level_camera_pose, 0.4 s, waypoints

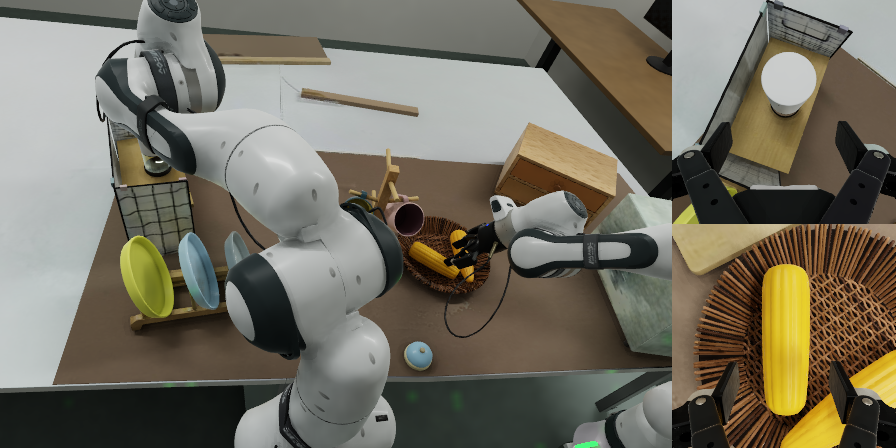R 474 875 731, -41 88 23, 50 0 87, 69. L -280 608 804, -30 86 40, 72 -7 69, 88. Camera 966, 14 74 66, 98 -18 0
R619719433459588523550500587069 L430652451470586540572493569088

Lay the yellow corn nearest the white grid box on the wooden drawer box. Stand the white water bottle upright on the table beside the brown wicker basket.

R619719433459588523550500587070 L428653454469587539572494569088
